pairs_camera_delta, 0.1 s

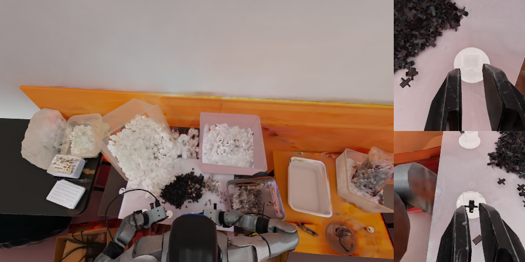R 7 375 889, -86 18 48, 8 -88 46, 9. L -140 373 912, 64 14 75, 32 85 -43, 15. Camera 1004, 2 -45 -89

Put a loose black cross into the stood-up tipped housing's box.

R: position x=-16 y=+0 z=+5 rotation rx=+0.1 ry=+0.3 rz=+0.2 grip=-5 | L: position x=+0 y=+0 z=+0 grip=-15
